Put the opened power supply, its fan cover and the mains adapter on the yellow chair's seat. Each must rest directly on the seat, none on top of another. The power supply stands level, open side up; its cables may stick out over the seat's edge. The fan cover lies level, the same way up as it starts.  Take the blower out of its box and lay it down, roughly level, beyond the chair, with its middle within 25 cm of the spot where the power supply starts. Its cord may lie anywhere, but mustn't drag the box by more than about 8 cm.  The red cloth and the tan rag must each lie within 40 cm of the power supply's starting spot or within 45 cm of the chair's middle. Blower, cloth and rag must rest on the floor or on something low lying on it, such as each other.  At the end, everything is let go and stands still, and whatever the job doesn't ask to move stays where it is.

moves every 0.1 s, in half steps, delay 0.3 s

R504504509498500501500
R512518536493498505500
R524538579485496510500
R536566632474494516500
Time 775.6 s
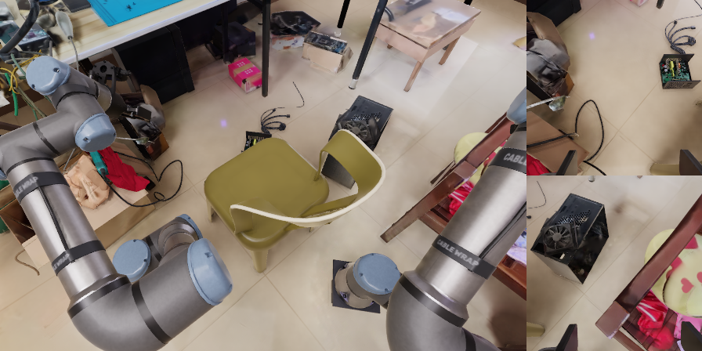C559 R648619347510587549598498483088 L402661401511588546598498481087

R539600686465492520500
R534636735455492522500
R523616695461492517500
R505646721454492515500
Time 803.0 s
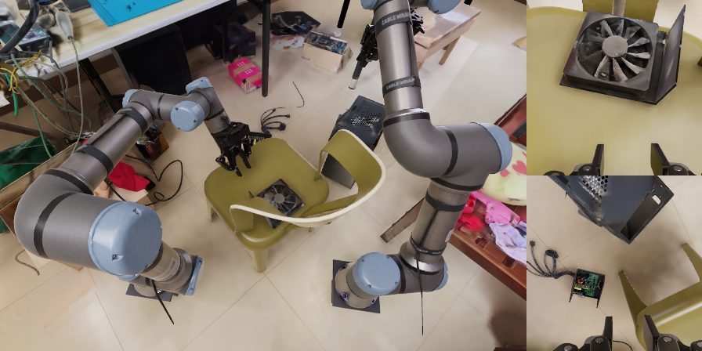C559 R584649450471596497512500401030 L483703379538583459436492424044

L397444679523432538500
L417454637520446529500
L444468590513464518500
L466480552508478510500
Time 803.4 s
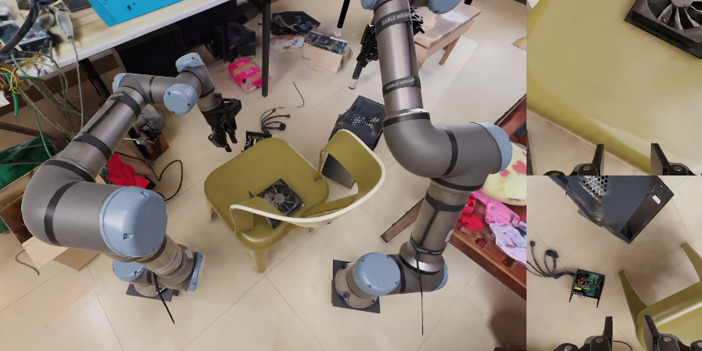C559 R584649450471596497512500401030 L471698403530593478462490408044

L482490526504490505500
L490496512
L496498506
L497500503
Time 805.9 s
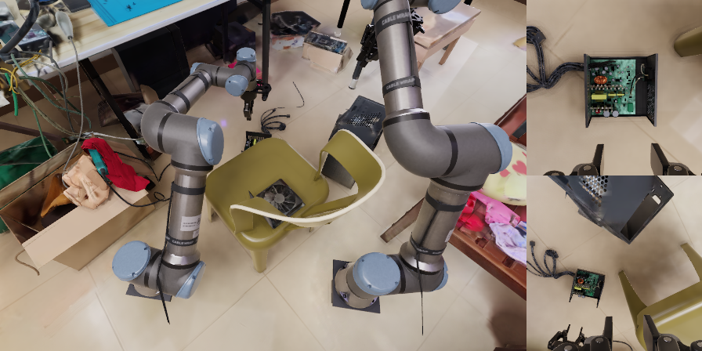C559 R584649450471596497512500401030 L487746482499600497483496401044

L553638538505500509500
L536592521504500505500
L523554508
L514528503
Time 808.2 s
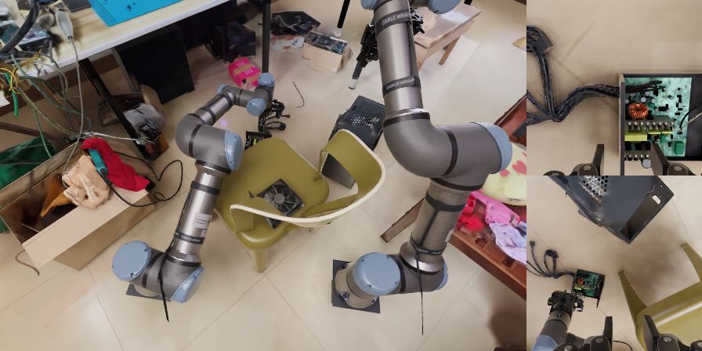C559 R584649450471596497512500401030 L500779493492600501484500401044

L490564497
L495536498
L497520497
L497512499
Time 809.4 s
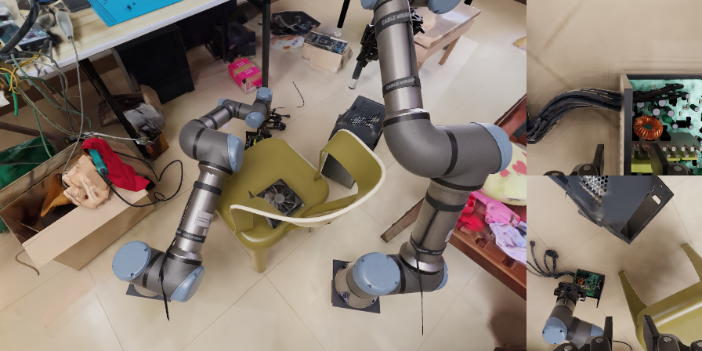C559 R584649450471596497512500401030 L497799493492600501484500401044

L500498500500500500467
L501496502500500500483
L501496502500500500495
L501496502500500500495
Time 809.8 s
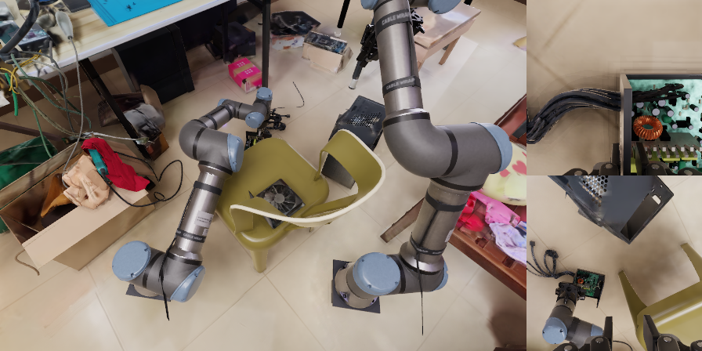C559 R584649450471596497512500401030 L497799493492600501484500401011

L501498502500500500495
L501498504
hold
hold
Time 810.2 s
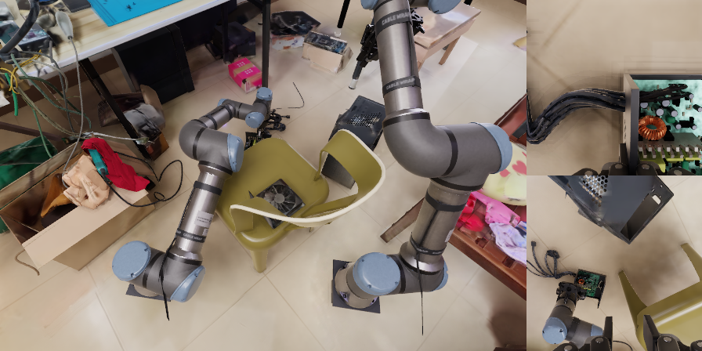C559 R584649450471596497512500401030 L497799493492600501484499401005

hold
hold
L499504498
L499504498
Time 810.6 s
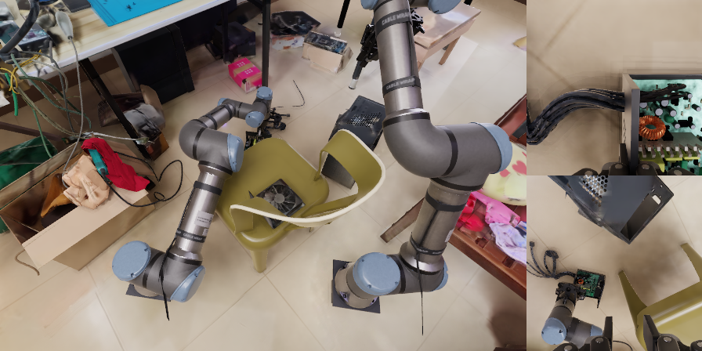C559 R584649450471596497512500401030 L498798493492600501484500401005

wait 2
L499484498
L498436501
L494366502
L490278502498498501495
L491298504
L485240493498496501495
L486298492
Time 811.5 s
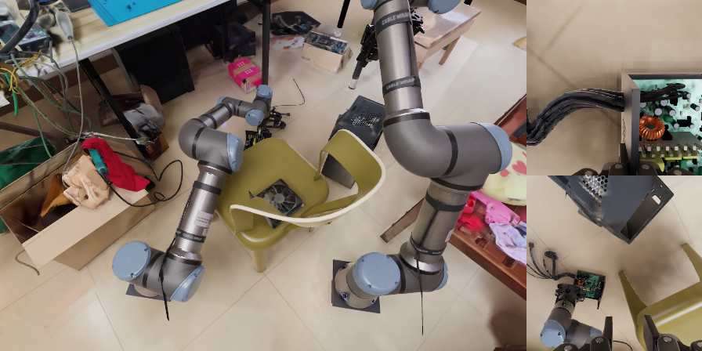C559 R584649450471596497512500401030 L497793493491600500484499401005

L479242474498496501495
L483296477
L472238455498496501495
L477294462
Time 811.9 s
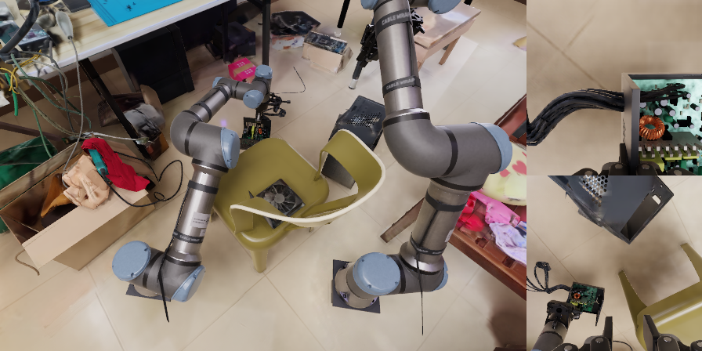C559 R584649450471596497512500401030 L496767492491600499485498401005

L466246438498496501495
L472302451
L464268428497496499495
L460256413
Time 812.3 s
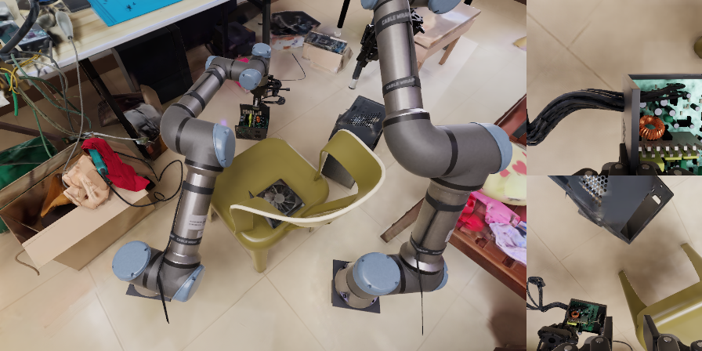C559 R584649450471596497512500401030 L493740488491600498486496401005

L465302426
L465312421
L471354436500498500495
L480396454
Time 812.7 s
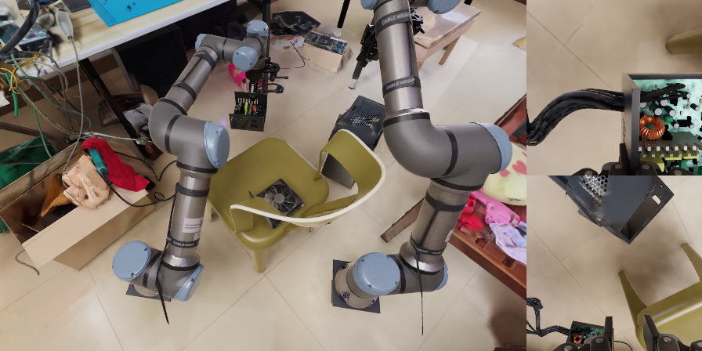C559 R584649450471596497512500401030 L489715481491599496487495401005

L487430471
L492458484
L495474491
L496482495
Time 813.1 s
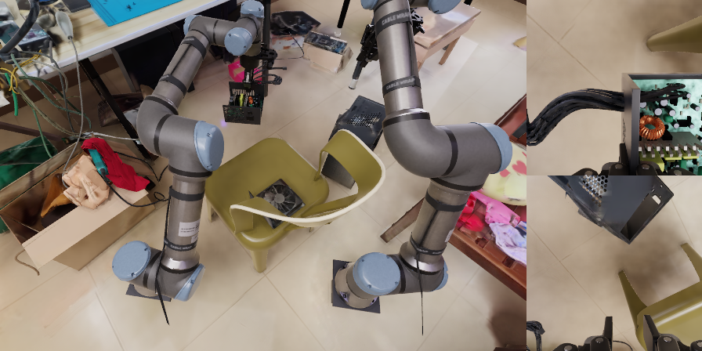C559 R584649450471596497512500401030 L486697473491599496488494401005

L499488496
L500492500
hold
hold
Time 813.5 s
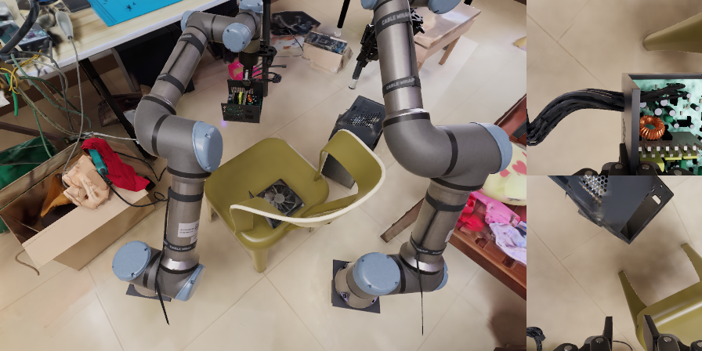C559 R584649450471596497512500401030 L485693471491599496488494401005

hold
L501504502
L500506500
L500506500
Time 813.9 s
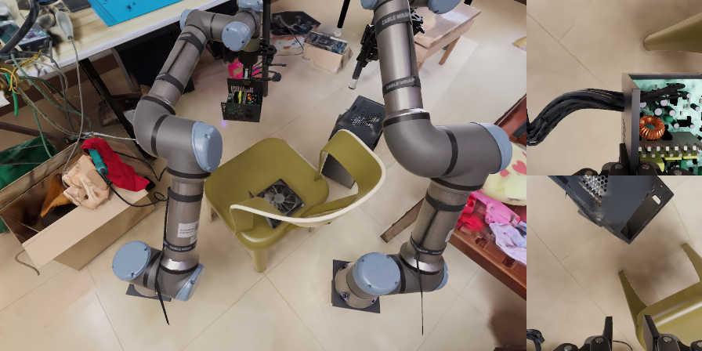C559 R584649450471596497512500401030 L485692471491599496488495401005

L500506500
L500506500
L500506500
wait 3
L510496488500504500495
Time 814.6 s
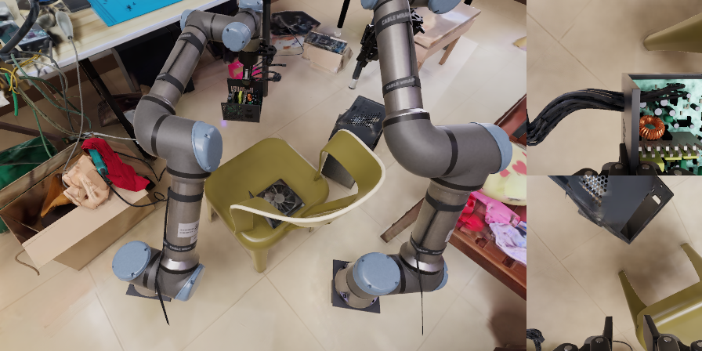C559 R584649450471596497512500401030 L485692471491599496488495401005

L540494455501520502495
L579490403503540501495
L620484343505564502495
L642486285508584503495
L616490316506572504495
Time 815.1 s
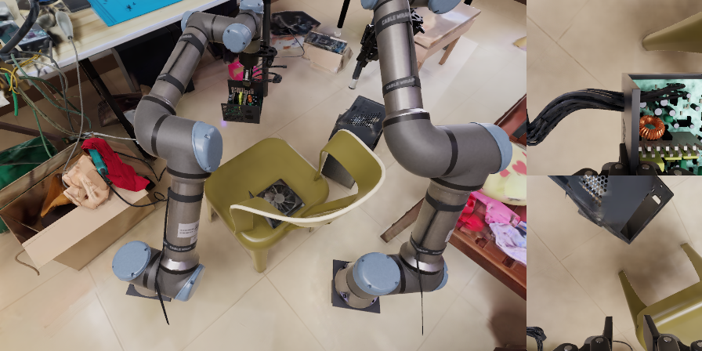C559 R584649450471596497512500401030 L486693470490599496486494401005

L614496283508580505495
L600504264508584505495
L574504309506568504495
L566510297506570504495
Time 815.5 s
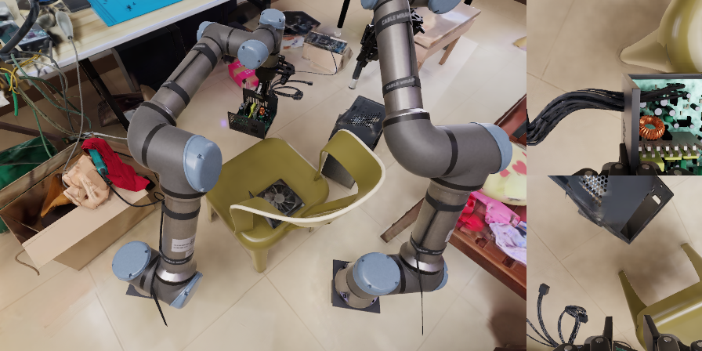C559 R584649450471596497512500401030 L501692449489599501459496409005

L548512312506564504495
L535512341506554504495
L523508386503538503495
L513504429503524501495
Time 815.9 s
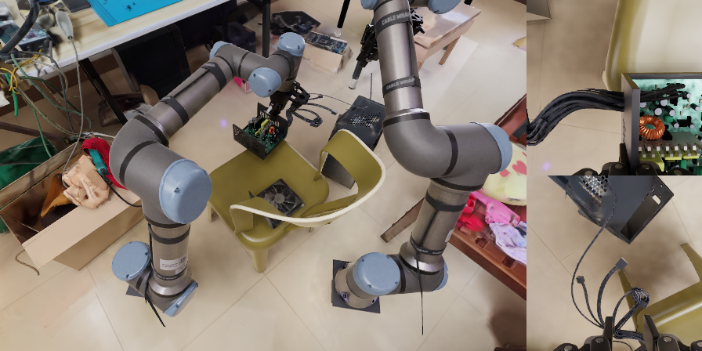C559 R584649450471596497512500401030 L511693425488599507433497426005

L507500463503512501495
L504498481502506499495
L501496491
L500496496
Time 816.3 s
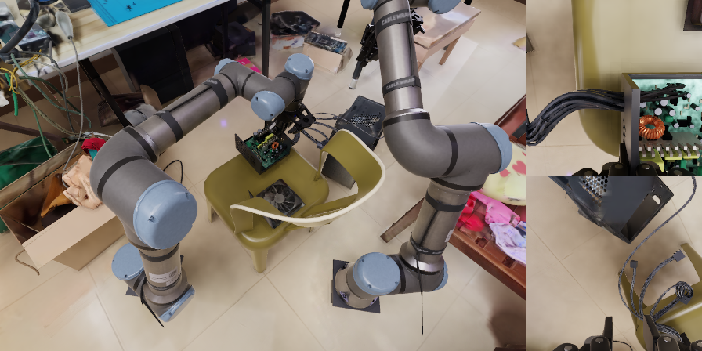C559 R584649450471596497512500401030 L515695409488599510421497439005

L501494497
L502496499
hold
hold
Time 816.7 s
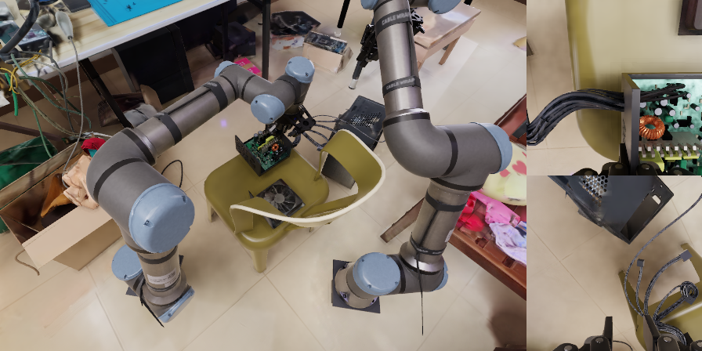C559 R584649450471596497512500401030 L515695408488599511420497440005

hold
L501516502
L501546502
L499564503
L498560501
L497546499
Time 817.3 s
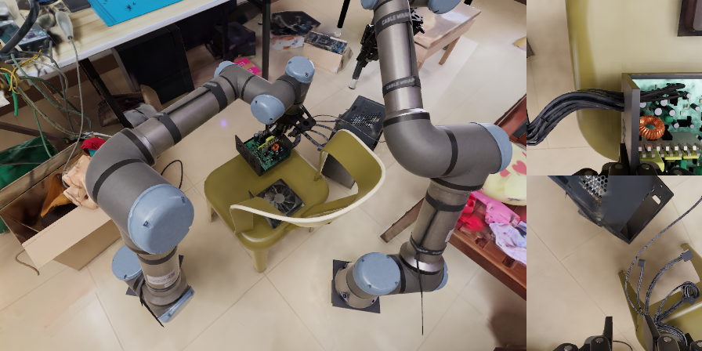C559 R584649450471596497512500401030 L515695408489599512420498441005

L497530499
L497518499
L498512501
L498508501
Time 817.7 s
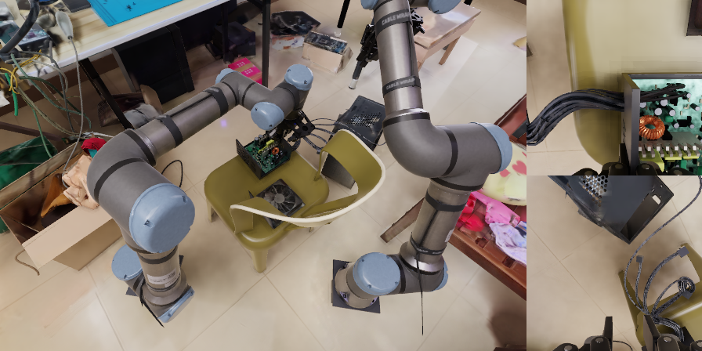C559 R584649450471596497512500401030 L515701408489599512420498441005

L498506501
L498504501
hold
hold
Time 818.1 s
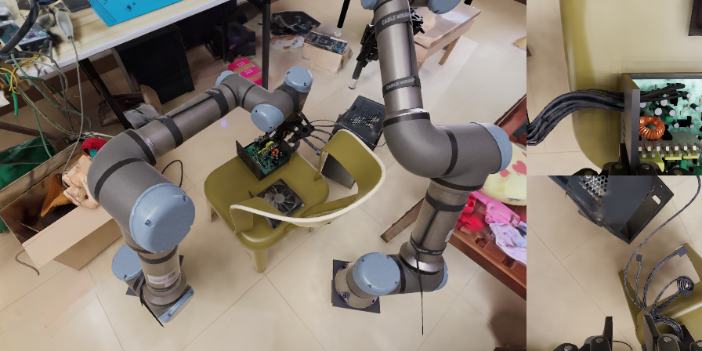C559 R584649450471596497512500401030 L515702408489599512420498441005

hold
L500498500500500500531
L500498500500500500531
L502498499500500500531
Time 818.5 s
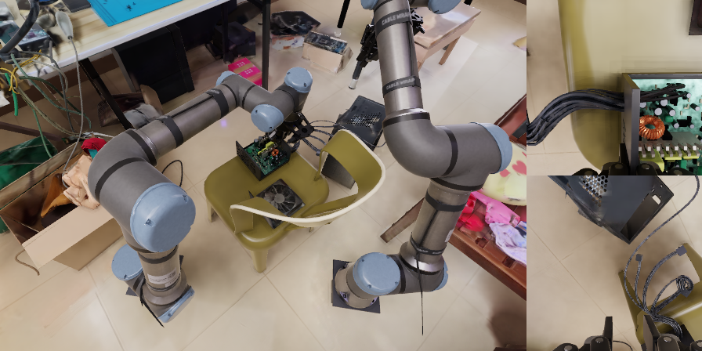C559 R584649450471596497512500401030 L515703408489599511420498440005

L502498499500500500531
L502500499500500500522
L502500499500500500506
hold
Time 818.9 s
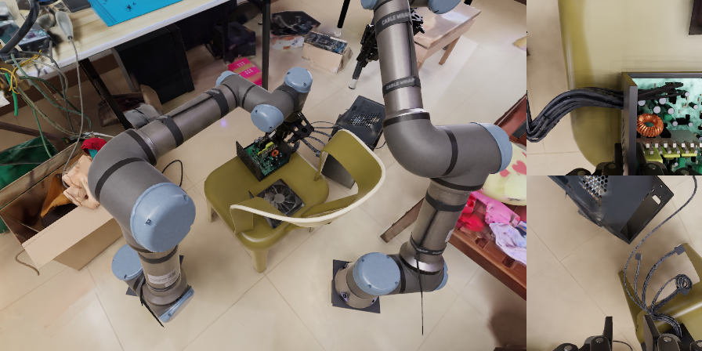C559 R584649450471596497512500401030 L515703408488599511420498440021

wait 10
L494472502
L481410507
L467348508
L460330507
L467362504
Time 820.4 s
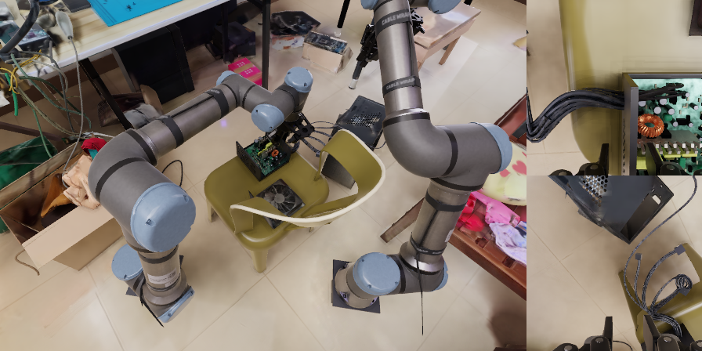C559 R584649450471596497512500401030 L515702408488599511420497440036

L477406500
L485446499
L491472499
L496484500
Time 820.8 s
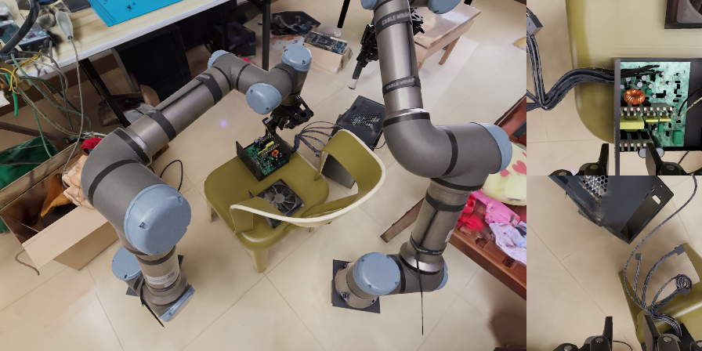C559 R584649450471596497512500401030 L512685409488599511420497440036

L498492501
hold
hold
L500504500
